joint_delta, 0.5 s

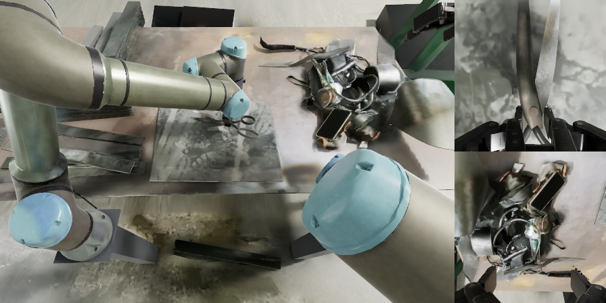R joints 45 -128 111 -96 -70 -40, 374 -500 429, 50 -2 -87, 1 100 -1, 88. L joints 31 -61 95 -121 -94 47, 418 -20 46, -8 3 -100, 96 -25 -9, 28. Camera -132 9 743, 50 -2 -86, -2 -100 1

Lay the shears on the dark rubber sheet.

L498496529475501513472
